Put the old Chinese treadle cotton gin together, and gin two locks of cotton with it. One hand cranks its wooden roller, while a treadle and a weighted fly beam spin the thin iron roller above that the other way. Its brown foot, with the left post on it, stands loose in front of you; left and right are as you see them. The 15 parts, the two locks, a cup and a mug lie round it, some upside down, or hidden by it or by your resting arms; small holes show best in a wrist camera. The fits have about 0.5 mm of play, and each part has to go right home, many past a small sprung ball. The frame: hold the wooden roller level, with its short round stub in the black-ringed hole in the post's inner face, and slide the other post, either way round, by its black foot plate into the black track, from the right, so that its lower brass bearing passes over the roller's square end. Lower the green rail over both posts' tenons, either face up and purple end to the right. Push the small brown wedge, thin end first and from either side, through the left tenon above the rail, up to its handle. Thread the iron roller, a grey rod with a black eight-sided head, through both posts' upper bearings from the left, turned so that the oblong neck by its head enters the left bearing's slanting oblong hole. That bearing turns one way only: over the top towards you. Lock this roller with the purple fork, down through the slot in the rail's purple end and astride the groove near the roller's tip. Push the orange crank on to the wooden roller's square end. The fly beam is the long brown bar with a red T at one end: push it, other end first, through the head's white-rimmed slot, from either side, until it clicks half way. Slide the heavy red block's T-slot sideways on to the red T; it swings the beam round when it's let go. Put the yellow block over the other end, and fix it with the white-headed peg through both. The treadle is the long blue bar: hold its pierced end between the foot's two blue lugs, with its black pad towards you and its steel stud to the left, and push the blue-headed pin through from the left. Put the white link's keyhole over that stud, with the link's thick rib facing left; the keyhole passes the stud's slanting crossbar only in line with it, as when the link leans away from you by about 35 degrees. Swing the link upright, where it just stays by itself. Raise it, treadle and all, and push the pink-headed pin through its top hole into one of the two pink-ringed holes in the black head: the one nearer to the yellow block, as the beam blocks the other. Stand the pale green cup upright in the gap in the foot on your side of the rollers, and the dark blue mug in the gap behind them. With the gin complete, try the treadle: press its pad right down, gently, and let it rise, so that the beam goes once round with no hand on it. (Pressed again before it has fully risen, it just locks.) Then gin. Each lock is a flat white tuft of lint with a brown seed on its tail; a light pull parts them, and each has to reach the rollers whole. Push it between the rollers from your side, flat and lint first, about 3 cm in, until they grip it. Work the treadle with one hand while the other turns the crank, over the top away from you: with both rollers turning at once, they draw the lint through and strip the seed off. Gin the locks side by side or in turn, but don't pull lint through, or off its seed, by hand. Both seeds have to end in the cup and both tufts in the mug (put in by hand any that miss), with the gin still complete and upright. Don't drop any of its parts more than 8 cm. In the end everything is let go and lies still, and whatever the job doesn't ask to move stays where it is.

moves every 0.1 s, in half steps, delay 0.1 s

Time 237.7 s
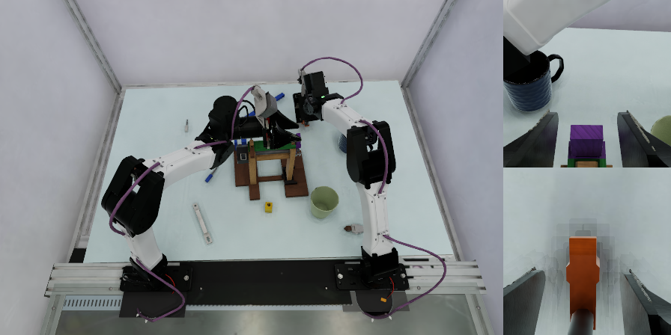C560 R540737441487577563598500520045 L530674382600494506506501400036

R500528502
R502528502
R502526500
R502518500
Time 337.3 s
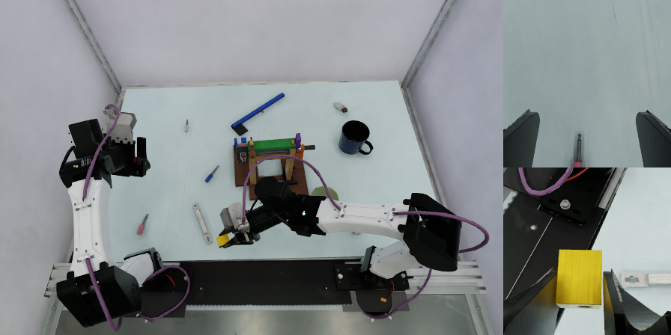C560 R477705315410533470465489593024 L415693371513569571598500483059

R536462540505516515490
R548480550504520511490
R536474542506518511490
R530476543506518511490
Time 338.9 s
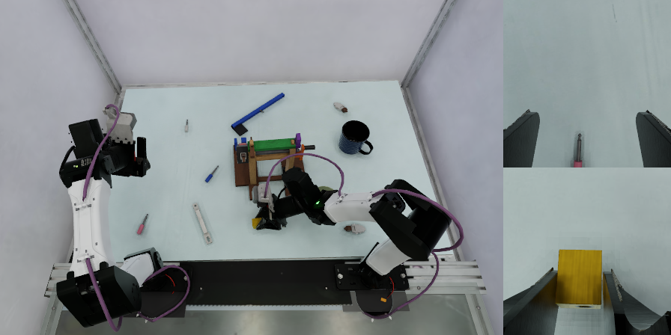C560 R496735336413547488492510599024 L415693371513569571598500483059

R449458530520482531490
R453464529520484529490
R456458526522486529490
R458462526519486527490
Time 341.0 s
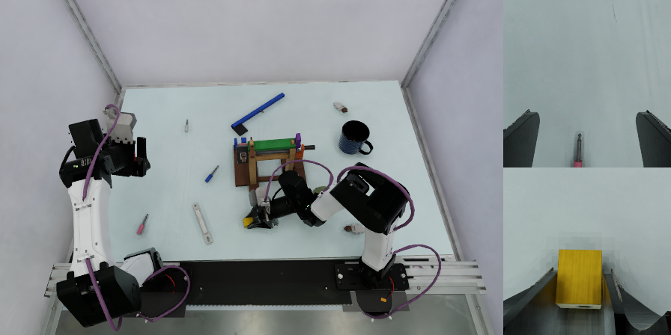C560 R489740339408534482481500598024 L415693371513569571598500483059

R499502504
R499502504
R501502504
hold
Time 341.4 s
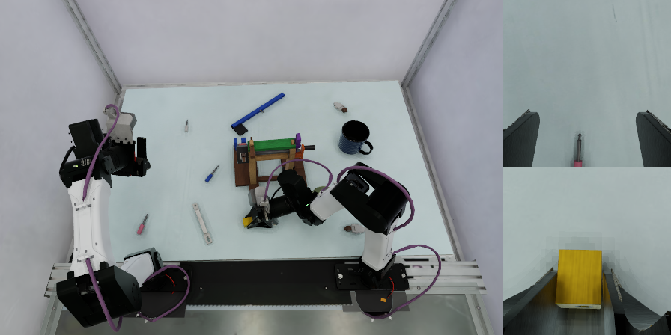C560 R488740339408534482481500598024 L415693371513569571598500483059

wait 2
R498500502 L510506498499508504500
R498500500 L522512496496516509500
R498500500500500500516 L539524493493530516500
R498500500500500500516 L549534489490538520500
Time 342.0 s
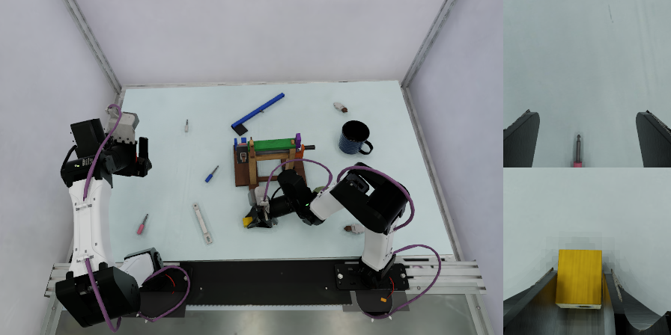C560 R488740339408534482481500598024 L418693372516569570597502476059

R498480500500500500515 L548544485486542525500
R500460500 L545552479483542528500
R498440502 L542554476481542530500
R498424502 L540556472482542532500
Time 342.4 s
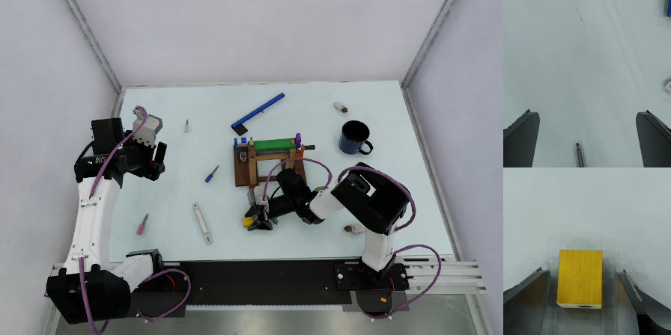C560 R489740339409538482482503598038 L429697371525573564588510454059

R495410507505502507500 L537556469483542532500
R489396516508502513500 L533554469484542534500
R495388525511506514500 L531552470486542533500
R500384531508510513500 L529550470486544533500
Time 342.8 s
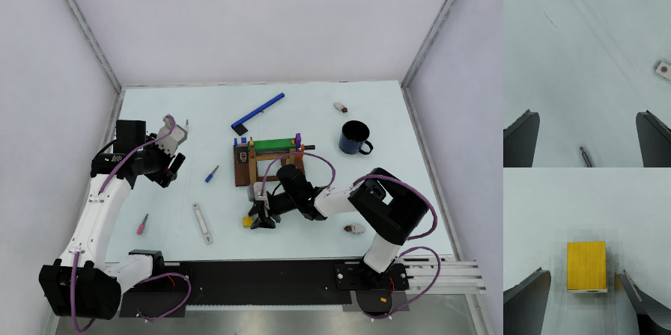C560 R491734340410542485486506599038 L438702369530578554573518434059

R515380538508516511500 L529550468486544533500
R524378542508522509500 L527550469486544533500
R539380548505528505506 L527548469488546535500
R548386548503532504506 L525548469488546535500
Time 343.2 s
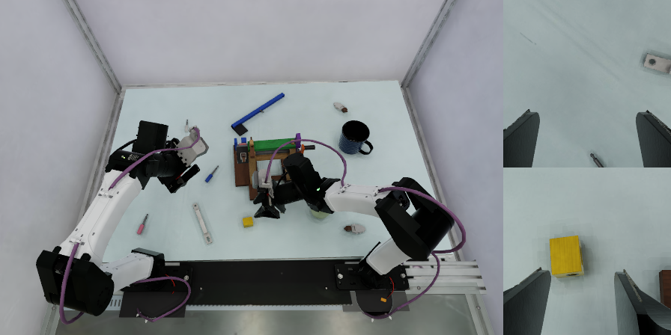C560 R495724345410544494496505600039 L445706367532583546555523420059

R558394550500538502509 L524546467490546534500
R566400549500542500505 L522544467490546534500
R574404547500544500508 L520544468492546534500
R576404547500546500505 L520542468492546534500
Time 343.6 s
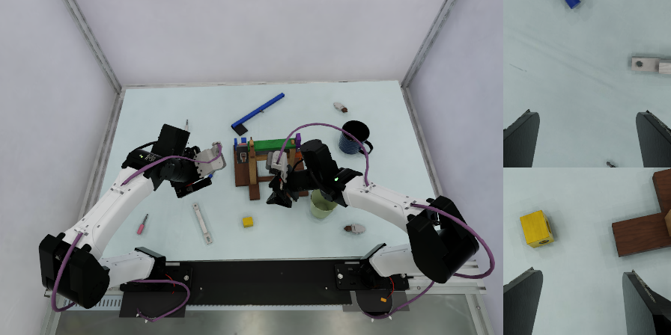C560 R508714354415551514520507598049 L454711364532588536527528408059

R580408546502546500508 L518542468494546536500
R579410544502546500505 L519540470494546536500
R581416540502546500505 L519540470494546536500
R582418538502548500500 L517538470494546536500
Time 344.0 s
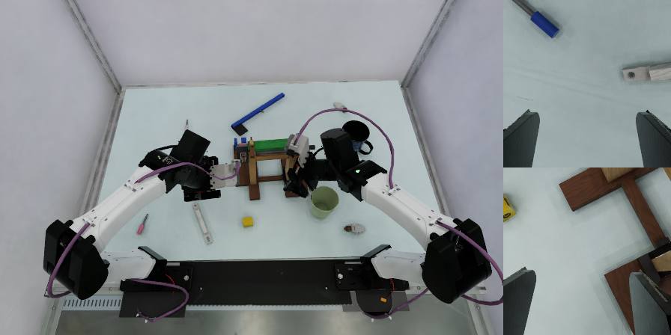C560 R522706361425558533545508589057 L462715360530591528500529404059

R584424535504548499500 L517534470496548535500
R584426535504548501500 L517530472498548535500
R584432535506548501500 L518524474500548533500
R582434538506548501500 L518522476500548533500
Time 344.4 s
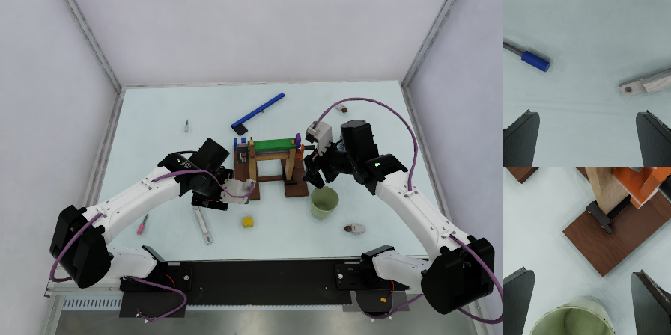C560 R535703365438564546564508576058 L468719357526594521477528407059

R580440538508548501500 L518518478502548532500
R581442540510548500500 L521514480502550532500
R583448540510548500500 L523508480504550532500
R583452542512548498500 L523508481504550530500
